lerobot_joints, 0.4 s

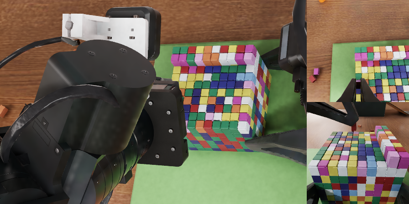R joints 15 135 48 58 -74 -28, 326 10 28, -2 99 -14, 100 2 0, 81. L joints -40 85 36 -2 -28 -29, 313 90 85, 72 0 -69, -2 -100 -1, 6. Camera 25 -203 698, 37 41 -83, 18 -91 -37
{"right_j1.pos": 15.4, "right_j2.pos": 134.8, "right_j3.pos": 47.8, "right_j4.pos": 57.9, "right_j5.pos": -74.1, "right_j6.pos": -28.3, "right_grip.pos": 85, "left_j1.pos": -40.2, "left_j2.pos": 84.6, "left_j3.pos": 35.7, "left_j4.pos": -1.8, "left_j5.pos": -27.7, "left_j6.pos": -28.8, "left_grip.pos": 6}

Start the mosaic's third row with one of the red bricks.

{"right_j1.pos": 15.4, "right_j2.pos": 134.8, "right_j3.pos": 47.8, "right_j4.pos": 57.9, "right_j5.pos": -74.1, "right_j6.pos": -28.3, "right_grip.pos": 83, "left_j1.pos": -40.4, "left_j2.pos": 84.9, "left_j3.pos": 37.6, "left_j4.pos": -1.5, "left_j5.pos": -29.7, "left_j6.pos": -29.3, "left_grip.pos": 3}
